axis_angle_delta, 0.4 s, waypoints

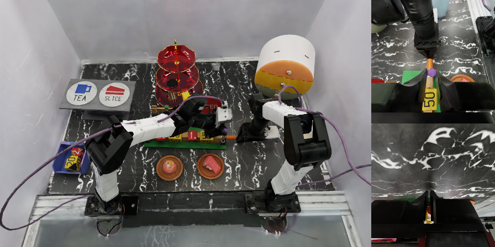R 264 -218 17, -5 10 -99, -100 4 6, 5. L 251 -136 127, -1 -91 -42, -100 4 -5, 17. Camera -189 3 940, 51 1 -86, -1 -100 -2

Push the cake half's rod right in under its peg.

right position: -0.1 1.3 1.3; rotation: 0.17 -0.97 -0.17 2.3; gripper: 0.4
left gripper: 0.1
